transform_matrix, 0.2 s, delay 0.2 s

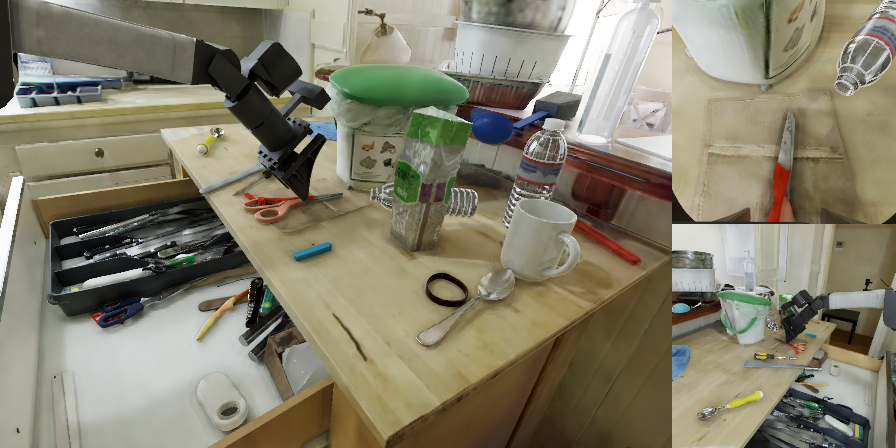R 610 -157 37, 64 -17 -75, -25 -97 0, 60. Camera 179 -634 319, 67 57 -48, 68 -73 6
matrix: 0.724 -0.251 0.642 0.610 -0.186 -0.968 -0.169 -0.157 0.664 0.003 -0.748 0.037; gripper: 0.060

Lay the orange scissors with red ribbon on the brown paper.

matrix: 0.663 -0.251 0.706 0.570 -0.173 -0.968 -0.181 -0.146 0.729 -0.002 -0.685 0.123; gripper: 0.059
